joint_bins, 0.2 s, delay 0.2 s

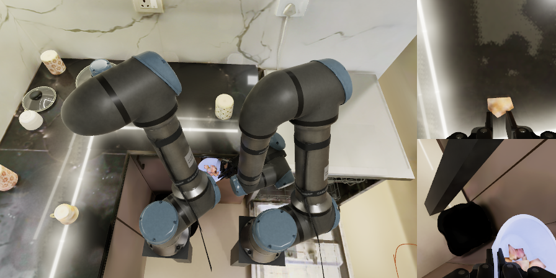R joints -66 -123 -155 13 129 227, 258 -18 -58, -18 61 -77, 43 76 49, 7. L joints -48 -114 -111 -45 90 138, 495 440 13, 0 0 -100, -99 11 0, 18. Camera -145 17 977, 49 3 -87, 6 -100 1

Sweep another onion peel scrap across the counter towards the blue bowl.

128 128 128 128 128 128 0 109 137 115 132 128 120 55
